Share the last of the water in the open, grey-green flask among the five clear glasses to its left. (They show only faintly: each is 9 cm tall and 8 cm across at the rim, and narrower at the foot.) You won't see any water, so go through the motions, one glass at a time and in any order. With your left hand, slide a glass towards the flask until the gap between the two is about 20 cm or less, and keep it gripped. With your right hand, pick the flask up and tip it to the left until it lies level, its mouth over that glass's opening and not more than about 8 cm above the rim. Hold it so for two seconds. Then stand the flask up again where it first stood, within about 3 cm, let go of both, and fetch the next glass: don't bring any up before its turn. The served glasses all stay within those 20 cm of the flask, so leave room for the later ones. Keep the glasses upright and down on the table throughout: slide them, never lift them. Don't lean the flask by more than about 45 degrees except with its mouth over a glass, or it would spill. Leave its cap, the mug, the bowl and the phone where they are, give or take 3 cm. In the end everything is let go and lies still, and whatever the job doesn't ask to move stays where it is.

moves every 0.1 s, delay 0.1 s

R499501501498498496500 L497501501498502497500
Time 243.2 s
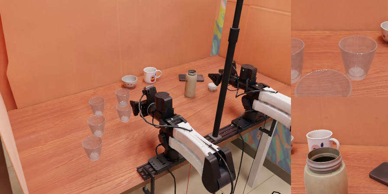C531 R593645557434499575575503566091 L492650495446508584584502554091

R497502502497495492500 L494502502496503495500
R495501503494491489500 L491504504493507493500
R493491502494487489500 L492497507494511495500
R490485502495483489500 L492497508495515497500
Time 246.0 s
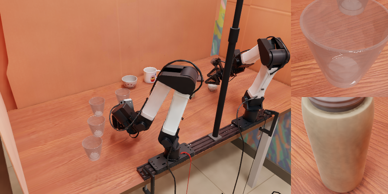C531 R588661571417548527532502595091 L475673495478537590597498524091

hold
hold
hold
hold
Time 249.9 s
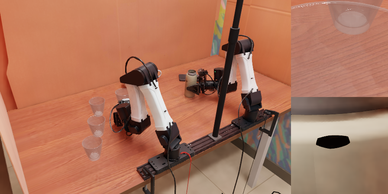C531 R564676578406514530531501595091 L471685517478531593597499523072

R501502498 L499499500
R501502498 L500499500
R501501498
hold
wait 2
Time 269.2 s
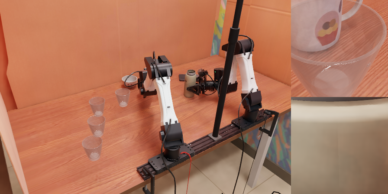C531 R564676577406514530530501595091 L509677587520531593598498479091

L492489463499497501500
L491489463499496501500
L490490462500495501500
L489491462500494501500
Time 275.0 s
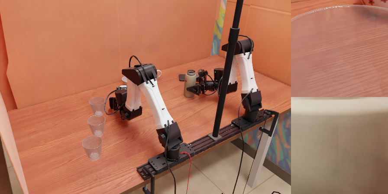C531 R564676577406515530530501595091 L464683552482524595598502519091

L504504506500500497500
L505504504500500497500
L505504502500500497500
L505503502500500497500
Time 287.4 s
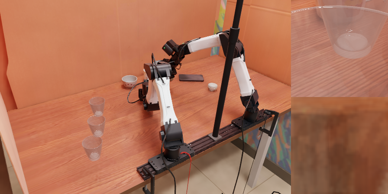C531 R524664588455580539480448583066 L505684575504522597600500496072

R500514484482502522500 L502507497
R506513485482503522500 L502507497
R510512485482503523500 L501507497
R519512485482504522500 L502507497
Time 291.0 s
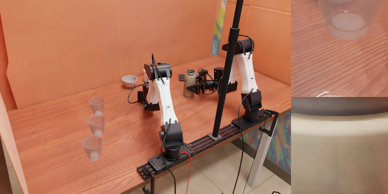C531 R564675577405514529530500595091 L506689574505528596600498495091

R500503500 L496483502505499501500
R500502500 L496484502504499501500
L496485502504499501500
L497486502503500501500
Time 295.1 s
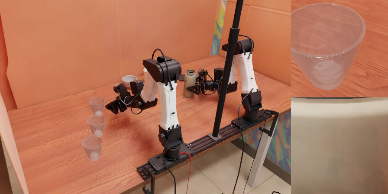C531 R564676577406514530530501595091 L455671520418536545548500587091

L489510499499494498500
L492510499499495499500
L494510498499496499500
L495509499499497499500
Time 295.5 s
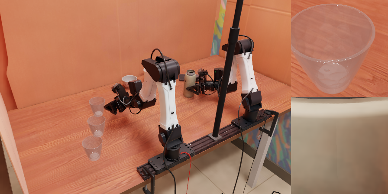C531 R564676577406514530530501595091 L453671520417536543546500589091

L495508499499497499500
L495508499499497499500
L496506499
L497503500
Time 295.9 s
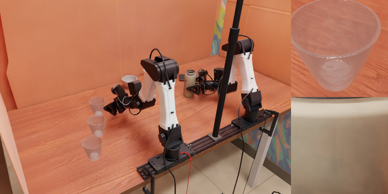C531 R564676577406514530530501595091 L453673520417537541545501589091

hold
hold
hold
hold
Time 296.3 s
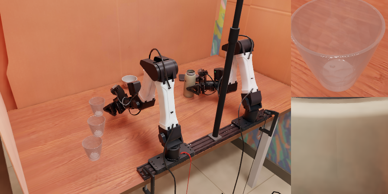C531 R564676577406514530530501595091 L452674520416538540543501590091

L494504503
R500500500 L487508505501500501500
R500501500 L479514508501501502500
L476519510
L476520513498504502500
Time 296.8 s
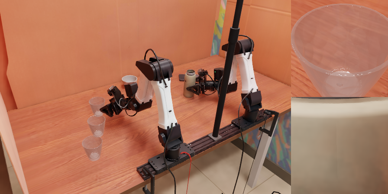C531 R564676577406514530530501595091 L446676521414535538540499592091

L479516515498504502500
L484513514498505502500
L488510512498505502500
L490508510498505501500
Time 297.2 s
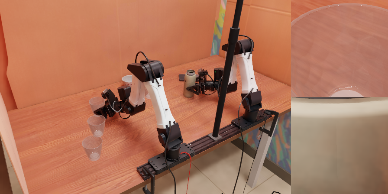C531 R564676577406514530530501595091 L438681524413532538540499592091

L492508509497504501500
L494506509498504501500
L496506507498504501500
L497505506498504501500
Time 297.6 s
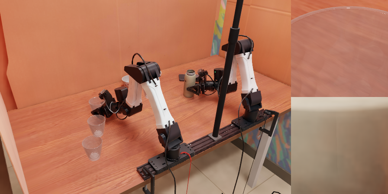C531 R564676577406514530530501595091 L434683526413531538540499592091

L496505507498504501500
L496505507498503501500
L497505506498503501500
L500504505498503500500
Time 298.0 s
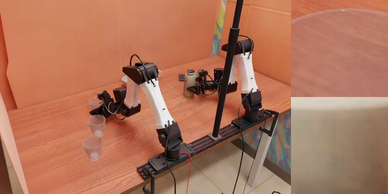C531 R564676577406514530530501595091 L432684527413531539540499591091

L501503503497504500500
L502502503498504500500
L502503503497503500500
L503503503497503500500
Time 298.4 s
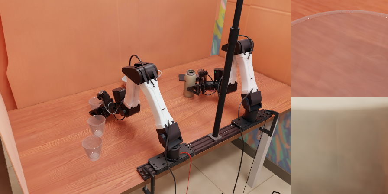C531 R564676577406514530530501595091 L431684527413530539540499591091

L503503503498503500500
L503503503498503500494
L503503503498502500494
L502502502499502500488
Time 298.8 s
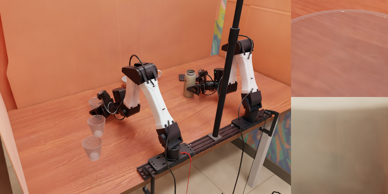C531 R564676577406514530530501595091 L431684528414531540542500591087

L502501501499501500488
L501501500500500500488
L501501500500500500488
L500501499500499500488
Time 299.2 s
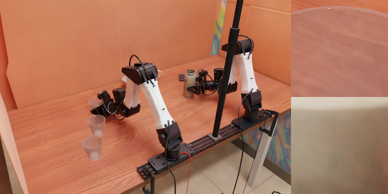C531 R564676577406514530530501595091 L432684528414531541544501590073

L500501499500499500494
L500501498500499500494
L500501498500499500494
L500501498500499500504
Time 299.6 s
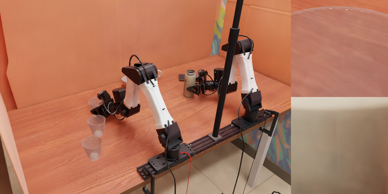C531 R564676577406514530530501595091 L432684528414531541544501590073

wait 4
L506505501500503499500
L513509504500506499500
L524510508499512499500
L535510512498517498500
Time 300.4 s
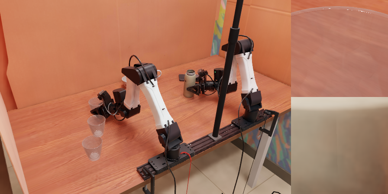C531 R564676577406514530530501595091 L432684528414529542544500590073

L545510517497522498500
L550511519496526497500
L554511520496528497500
L555511519496528497500
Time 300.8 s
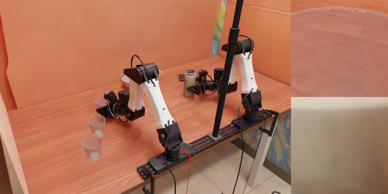C531 R564676577406514530530501595091 L442684531420526555557500582073

L556510519496528496500
L557510518496528496500
L558510517496529497500
L559510516496529497500
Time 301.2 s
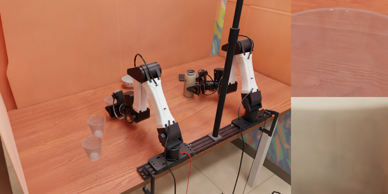C531 R564676577406514530530501595091 L454684535434527570573500569073

L559510514496529497500
L560510513496529497500
L560510512496529497500
L561510511495529497500
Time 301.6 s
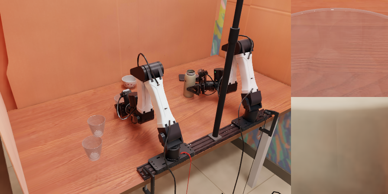C531 R564676577406514530530501595091 L467684539451527583586500551073

L562509509495529498500
L562509508495529498500
L561509507496529498500
L561509506496528498500
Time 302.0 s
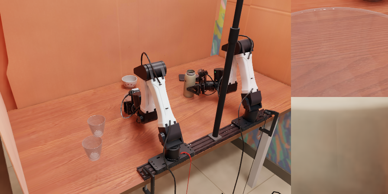C531 R564676577406514530530501595091 L481685543471527592595500530073

L561509505496528499500
L560509504496527499500
L546508501496522499500
R500501500500500500494 L542508500496520499500
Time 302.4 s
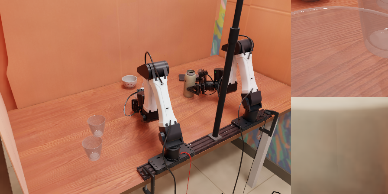C531 R564676577406514530530501595091 L495685547491527596600501509073

R500501500500500500494 L538508500496518499500
R500500500500500500488 L539507501496518499500
R500500500500500500488 L535507500496516499500
R500499500500500500488 L531507499497514499500
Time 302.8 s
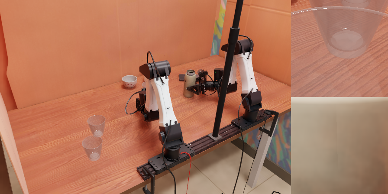C531 R564676577406515530530501595078 L503685548503527596600501496073

R500499500500500500488 L528507498497513499500
R500499500500500500488 L526507498496512499500
R500499500500500500488 L524508498496512499500
R500499500500500500494 L523507498497511500500
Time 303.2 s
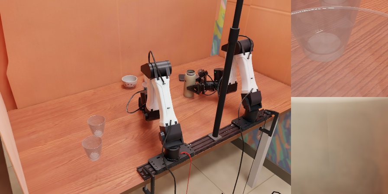C531 R564676578406515530531501595066 L507685549510528596599501489073

R500499500500500500494 L523507498497511500500
R500499500500500500494 L522507498497510499500
R500499500500500500504 L519507497496509499500
L516507496496507499500
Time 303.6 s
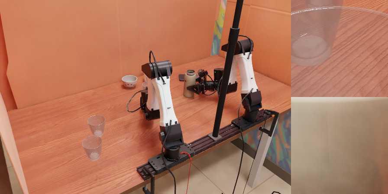C531 R564676578406515530531501595066 L510685550515528595599501484073

L514507496497506499500
L514507496497506499500
L513508495496506499500
L513508495496506499500
L513507496497506499500
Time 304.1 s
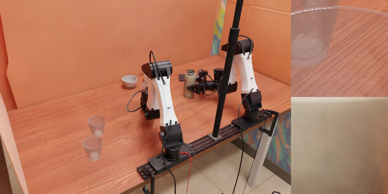C531 R564676578406515530531501595066 L510685550516528595599501483073

L512507496497505500500
L511507495497504500500
L510507495497504500500
L509507495497504499500
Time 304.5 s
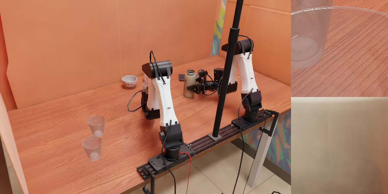C531 R564676578406515530531501595066 L512685550517528595598501482073

L508507495497504499500
R496494498501499499500 L508507495497504499500
R492488495 L508507495497503499500
R484482493505498496500 L507507496497503499500
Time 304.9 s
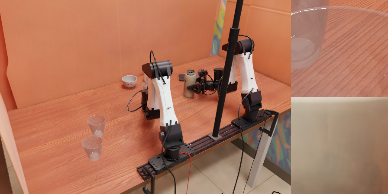C531 R564676578406516530531502595066 L512685550519528594598501480073

R476476489510496494500 L506507496497502499500
R469471489516496492500 L506506496497502499500
R464468492520496491500 L506507496497502499500
R461467496522496491500 L506506496497502500500
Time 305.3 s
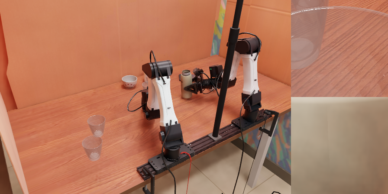C531 R557674571407527525526500596066 L512685550519528594598501480073

R459465500524497491500 L506507496497502500500
R458466501524497491500 L506507496497502500500
R457468501524497490500 L505507496497502499500
R456471501524497490500 L505506496497502499500
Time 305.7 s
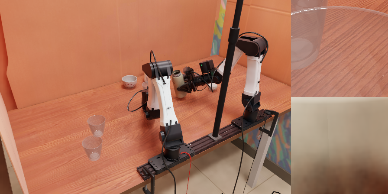C531 R546670566411539523518484597066 L512685550519528594598501480073

R455472501525497490500 L505507495497502499500
R458473503525496489500 L505506496497502499500
R461475505525496487500 L505507495497502499500
R469479509524496486500 L505507496497502499500
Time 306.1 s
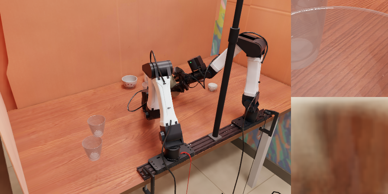C531 R534668562417550524506466594066 L512685550519528594598501480073

R475482511524496485500 L505507496497502499500
R484488513523496483500 L505507495497502499500
R490489515523496483500 L505507496497502499500
R493489517522495483500 L505507496497502499500
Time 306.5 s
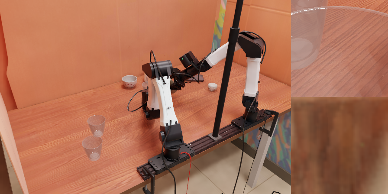C531 R530666562426561529494451587066 L512685550519528594598501480073

R494489518522495483500 L505507495497502499500
R492489517522495482500 L505507495497502499500
R491489516522495482500 L505507495497502499500
R488486515521496482500 L505507495497502499500
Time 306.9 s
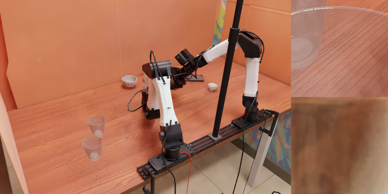C531 R532666565441572537475441576066 L512685550519528594598501480073

R487484514521497481500 L505507496497502499500
R485481512521497482500 L505507496497502499500
R485479510521498483500 L505506496497502499500
R487480509519499486500 L505506496497502499500
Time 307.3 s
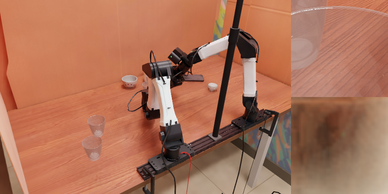C531 R531664565457578546456438565066 L512685550519528594598501480073

R489481508517500488500 L505507496497502499500
R491485509513500493500 L505506496497502499500
R491488509510500498500 L505506496497502499500
R491491508507500500500 L505507495497502499500
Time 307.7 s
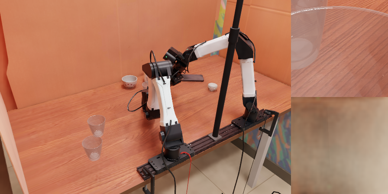C531 R530661566466577554447437556066 L512685550519528594598501480073

R490492507505500501500 L505506496497502499500
R490493505504500501500 L505507496497502499500
R489493505504500501500 L505506496497502499500
R491494504503500501500 L505507495497502499500
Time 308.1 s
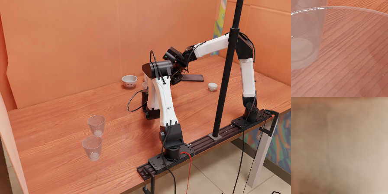C531 R530660567467576556446436555066 L512685550519528594598501480073

R494496502 L505507495497502499500
R497497502 L505506495497502499500
R498498501 L505507496497502499500
L505507496497502499500
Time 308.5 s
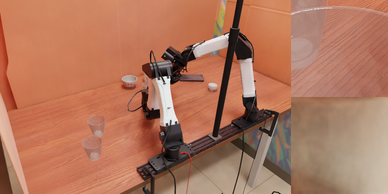C531 R528659567467574558447434553066 L512685550519528594598501480073

L505506496497502499500
L505506496497502499500
L505506496497502499500
L505506496497502499500
L505506496497502499500
L505506496497502499500
L505506496497502499500
L505507496497502499500
L505506496497502499500
L505506496497502499500
L505506496497502499500
L505506496497502499500
L505506496497502499500
L505506496497502499500
L505506496497502499500
L505506496497502499500
L505506496497502499500
L505507496497502499500
L505506496497502499500
R500503501498500504500 L505506496497502499500
R500505502496500507500 L505506496497502499500
R504512501491500510500 L505506496497502499500
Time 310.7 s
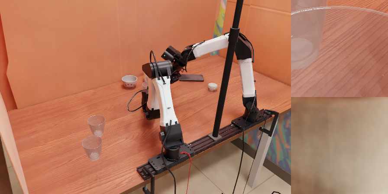C531 R527658568465573558448433553066 L512685550519528594598501480073

R511522499486500512500 L505506496497502499500
R516522499483501515500 L505506496497502499500
R516516497482502519500 L505506496497502499500
R512508492482501521500 L505506496497502499500
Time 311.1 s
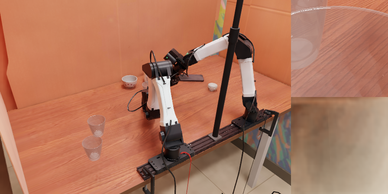C531 R525664569455572553456431557066 L512685550519528594598501480073

R510505489481501522500 L505506496497502499500
R507505486480501522500 L505506496497502499500
R505505485479502522500 L505506496497502499500
R503503484479502522500 L505506495497502499500
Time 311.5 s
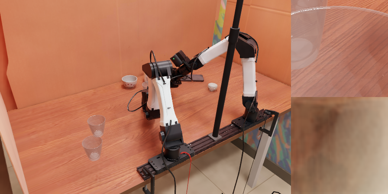C531 R526667568438566543475432569066 L512685550519528594598501480073

R504502485479502522500 L505506496497502499500
R508500487479503522500 L505507496497502499500
R512499489478503522500 L505506496497502499500
R520499493478503521500 L505506496497502499500
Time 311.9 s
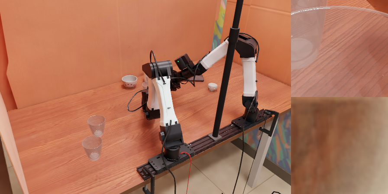C531 R524668566425555536493439579066 L512685550519528594598501480073

R527499495478503521500 L505506496497502499500
R536500498478503520500 L505506496497502499500
R541502500478502519500 L505506496497502499500
R543503501479501518500 L505506496497502499500
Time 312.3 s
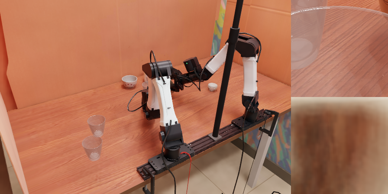C531 R531668568416542533510452587066 L512685550519528594598501480073

R544504500479500517500 L505506496497502499500
R543505498480499516500 L505506496497502499500
R543507498480499516500 L505506496497502499500
R543510498479498515500 L505506496497502499500
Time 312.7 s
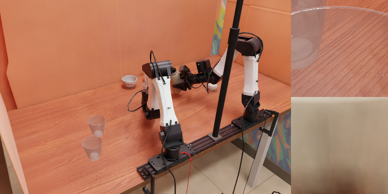C531 R543667573410529534524467591066 L512685550519528594598501480073

R543517497477498513500 L505506496497502499500
R530519491480496508500 L505506496497502499500
R526519489482496507500 L505506496497502499500
R524518490484496508500 L505506496497502499500
